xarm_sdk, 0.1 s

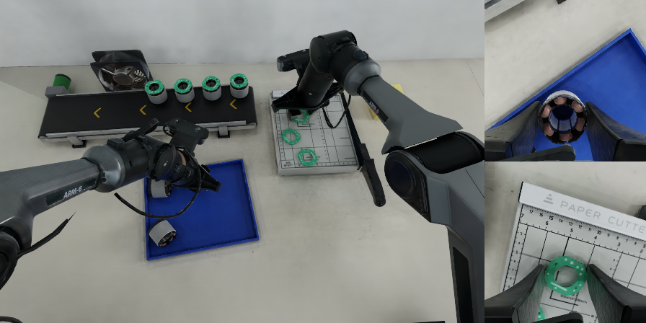R 515 -146 13, 15 5 -99, 29 -96 0, 43. L 364 107 -4, 28 -15 -95, -47 -88 1, 44. Camera 89 9 589, 46 -2 -89, -4 -100 0
right.set_servo_cartesian([515.1, -145.7, 13.2, -179.8, -9.2, 16.7])
right.set_gripper_position(367)
left.set_servo_cartesian([363.8, 107.1, -3.8, 179.6, -18.4, -27.8])
left.set_gripper_position(374)

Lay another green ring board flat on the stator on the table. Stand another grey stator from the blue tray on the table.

right.set_servo_cartesian([512.7, -146.9, 37.4, -179.8, -11.1, 16.7])
right.set_gripper_position(307)
left.set_servo_cartesian([362.4, 107.4, 35.5, 179.6, -18.4, -27.8])
left.set_gripper_position(319)
